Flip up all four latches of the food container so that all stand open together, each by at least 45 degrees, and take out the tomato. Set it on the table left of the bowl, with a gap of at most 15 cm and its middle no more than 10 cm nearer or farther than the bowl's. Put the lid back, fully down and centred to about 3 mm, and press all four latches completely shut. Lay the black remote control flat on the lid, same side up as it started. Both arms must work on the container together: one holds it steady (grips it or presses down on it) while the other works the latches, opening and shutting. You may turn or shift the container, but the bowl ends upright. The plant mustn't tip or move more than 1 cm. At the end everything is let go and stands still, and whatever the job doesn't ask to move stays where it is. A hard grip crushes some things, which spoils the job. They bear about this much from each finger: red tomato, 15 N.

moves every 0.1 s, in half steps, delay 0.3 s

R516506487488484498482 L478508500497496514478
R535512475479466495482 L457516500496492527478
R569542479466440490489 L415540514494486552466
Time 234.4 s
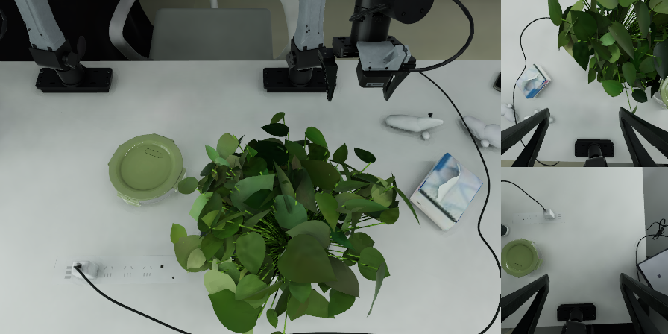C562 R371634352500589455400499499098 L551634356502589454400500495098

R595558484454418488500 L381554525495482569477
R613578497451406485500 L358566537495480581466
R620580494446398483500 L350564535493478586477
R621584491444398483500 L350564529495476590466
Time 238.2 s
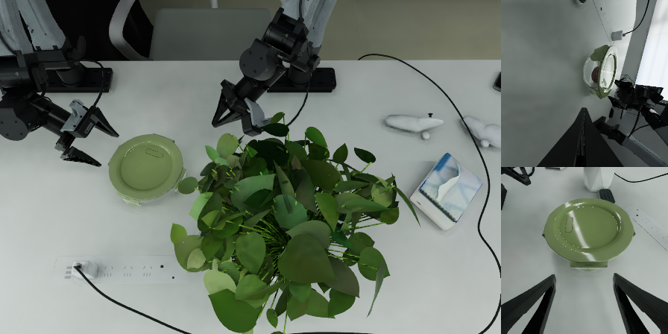C562 R421691360576560475467502405080 L482683373432559457447420473000

R519510477494506502494 L496484491
R508504482496506501500 L496484491
R504498483496504501500 L495486493
R500496485494504500465 L496490495
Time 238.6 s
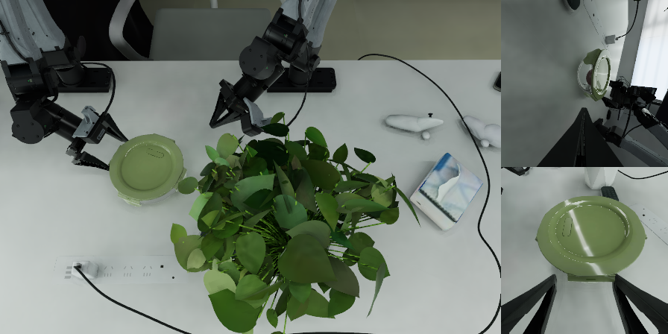C562 R426695359576561476468502405076 L481682371431556454449418475000

R499494486494504500465 L497496499
R498492490494502500481
R498494494494500500488
R504494500494486500488
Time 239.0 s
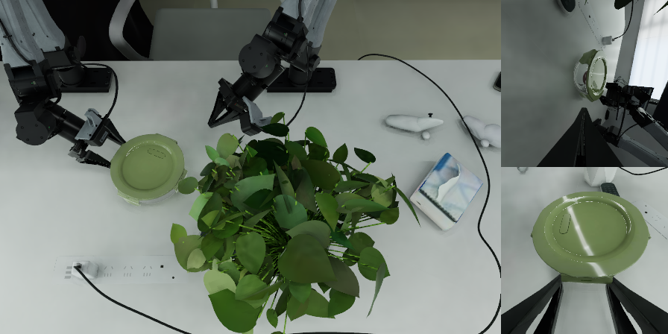C562 R426696358575562476467503406056 L481680370430555454450417476000

R514494508496474500488
R530494510496460500490
R541494512496452500490
R553494516497444497490
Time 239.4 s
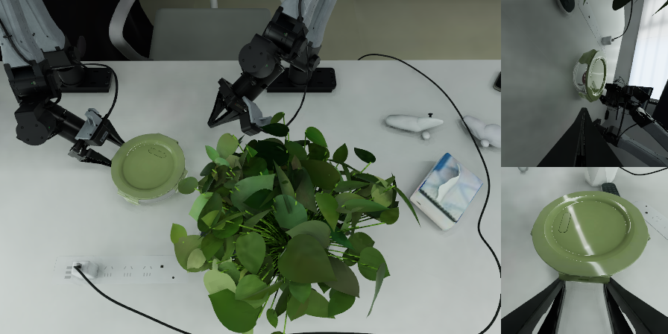C562 R427696359575562477469503405053 L480679370430555453450417476000

R559494520499440496490
R561494519499438496490
R562494521499438498490
R561494519499442498490 L492512490494500502500
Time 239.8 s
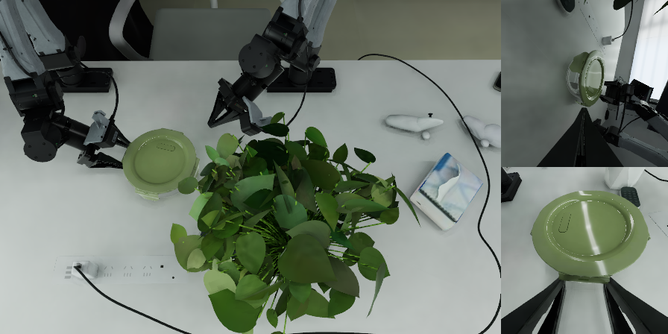C562 R433696358578562494490503401053 L480679370430555454450417476000

R561494519499446498490 L481520479490498506500
R557494508497456497490 L483538483491498506500
R555494498496462495490 L490550495496500501500
R536494499496476495490 L499540503500500500500
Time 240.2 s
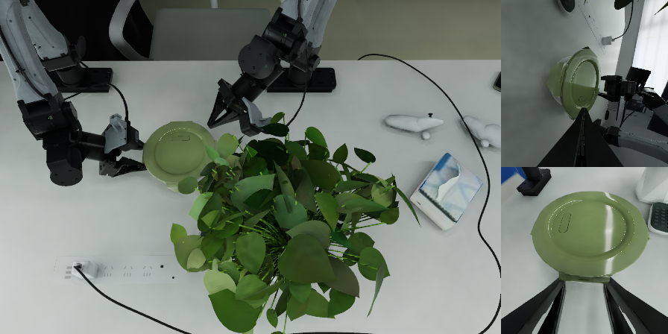C562 R443696358577561516519503402053 L480680369430555453450416476000

R521494498496486495490 L502526506500500500500
R507494502497492497490 L514542520508500493500
R504494500497494497490 L528568534519498484500
R493504498493498520490 L541592549529498476500
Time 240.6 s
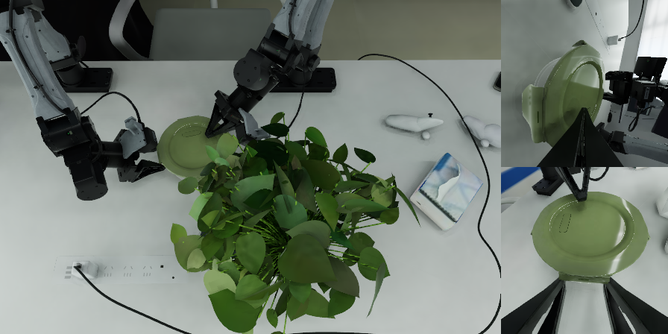C562 R450696358574561529535502406053 L478687368431555453450417476000

R480514497486500542490 L549602558536498471500
R472514494479500562490 L545592555530498473500
R462514491472502577490 L545588553530498473500
R458510491468502588490 L544588552530498473500
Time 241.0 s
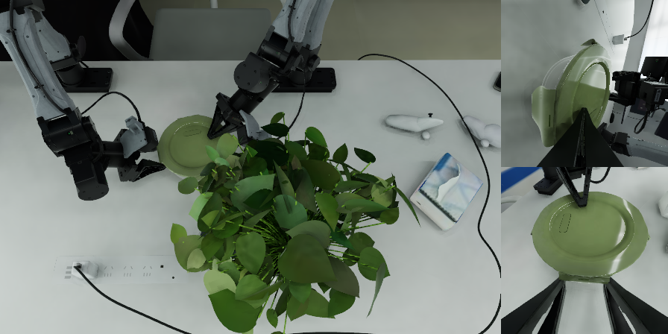C562 R450696358572563530536503407053 L479690369432558455448419473000

R453508490463500592490 L544588552530498473500
R454502488459500593490 L545588553530498473500
R454498488459498591490 L544588552530498473500
R460496486459492587490 L546588551530498473500
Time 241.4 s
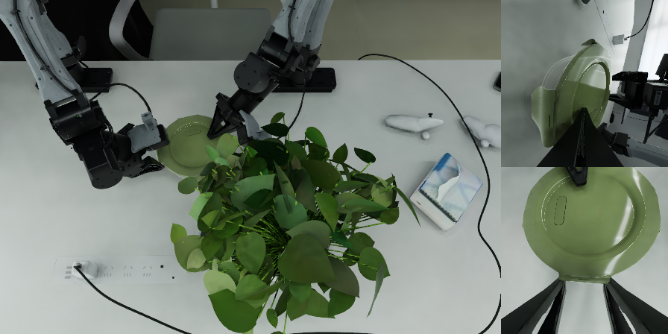C562 R449695358550583523535505406053 L479690369432558455448419473000

R464496486461488582490 L546590551530498473500
R479498474466466567490 L532562533519498482500
R494500464470444555490 L515532516507498491500
R511504453479424534490 L514488509499498498500
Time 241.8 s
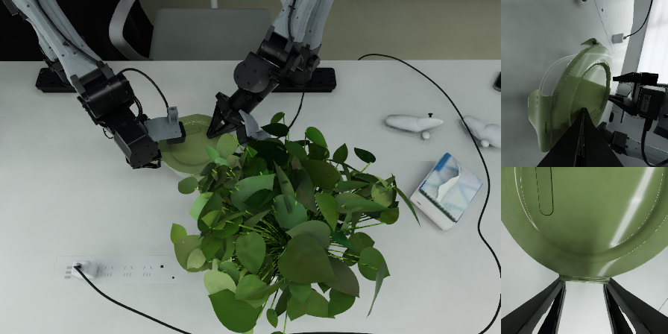C562 R447693358514599508534503406053 L479690369431557455449418474000

R523506448486412518490 L515446505494498502500
R526506447492412512490 L515452505
R527504444491416510490 L507466502
R526504447490434508490 L509504505
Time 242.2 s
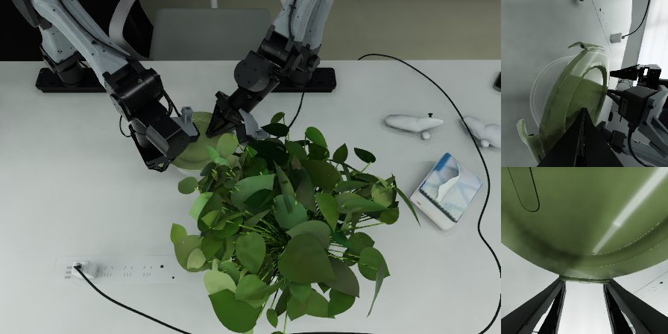C562 R450693354494600498555501417053 L479688370431556455450417475000

R526502451487450505490 L511522511506500493500
R514502460489470504528 L503518501499500498500
R505500468490484506528 L494514491494500502500
R492494473492492507520 L493536494497500499500
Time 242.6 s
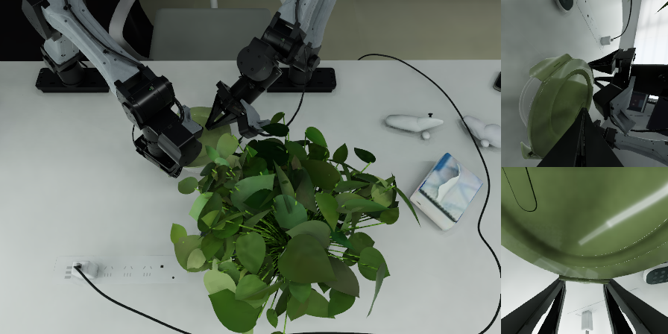C562 R456693349495600496582502443053 L479681369430553453452416477000

R481486479495496509500 L496556500503500497500
R481464473495500504500 L514576518514500486500
R484446465496502501500 L528588534522498480500
R483446474499534475500 L536580544524498478500
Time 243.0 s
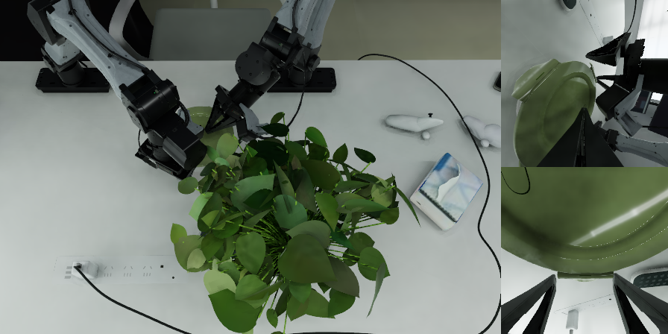C562 R459693346496600494588501453079 L479685369430554453451416476000

R480460493503562454500 L545592553528498474500
R459470527512586437500 L545590553528498474500
R460448535511598425500 L544588552528498474500
R472436532506606416500 L544588552528498474500
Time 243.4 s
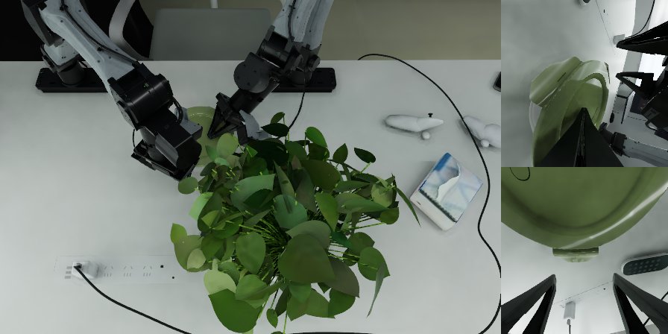C562 R458688343501600494586496449079 L479690369432558455448419473000

R483440528507608414500 L544588552528498474500
R496454529507610414500 L544588552528498474500
R505464528510612415500 L544588552528498474500
R517466528510616410500 L544588552528498474500
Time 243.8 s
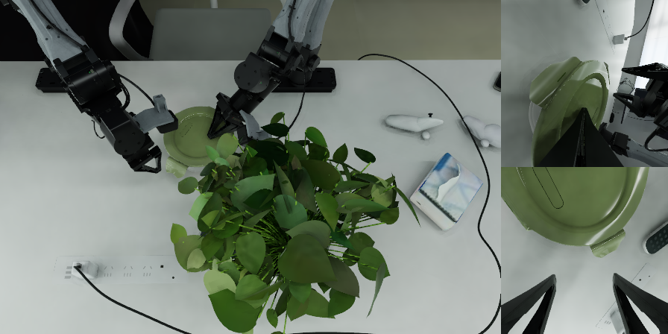C562 R445686354528596497551483415079 L479690369432558455449419473000

R527464526508620406500 L544588552528498474500
R536472537509612408500 L544588552528498474500
R540476542509604413500 L544588552528498474500
R532484533505576436500 L544588552528498474500
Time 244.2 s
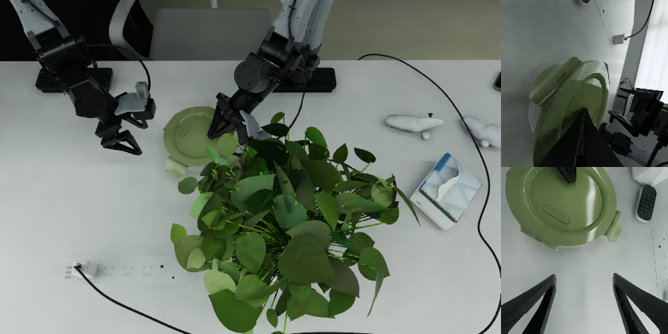C562 R441688367553583482494482402079 L479690369432558455449419473000

R525490525500550457500 L544588552530498473500
R517476493495534470500 L544588552530498473500
R511468474491528478500 L544588552530498473500
R510460464490522480500 L544588552530498473500
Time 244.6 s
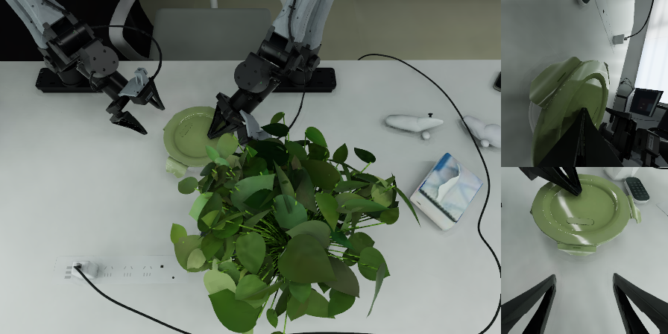C562 R444694384564570468458497409079 L479690369432558455449419473000

R509462468489518483500 L544588552530498473500
R509464473490514485500 L544588552530498473500
R507466474488514485500 L544588552530498473500
R506470478490512487500 L544588552530498473500
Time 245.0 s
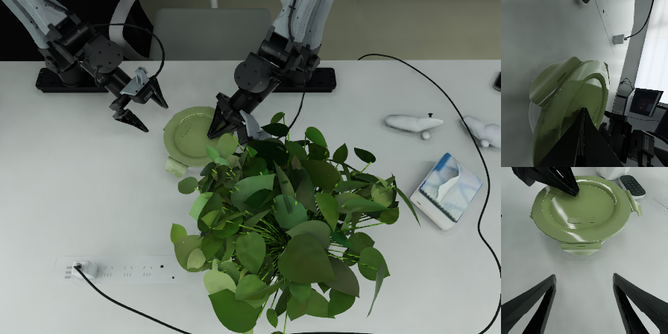C562 R445695385565567464451500413079 L479690369432558455449419473000

R505480485493508492500 L544588552530498473500
R502492493 L544588552530498473500
L544588552530498473500
L544588552530498473500
